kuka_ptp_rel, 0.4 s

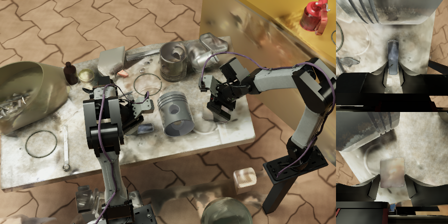R joints 23 93 45 -12 -20 -29, 289 -142 29, 29 50 -82, 85 -53 -2, 78. L joints -11 114 71 -47 39 86, 324 166 21, -12 -62 -78, -99 14 3, 31. Camera -417 322 1273, 51 -20 -84, -35 -94 1

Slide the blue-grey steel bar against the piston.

R: PTP_REL {A1 1.84, A2 2.93, A3 1.92, A4 -0.77, A5 -2.43, A6 -4.53}
R: GRIP(59.8)
L: PTP_REL {A1 -0.13, A2 0.12, A3 0.11, A4 0.06, A5 0.00, A6 -0.15}
L: GRIP(14.7)
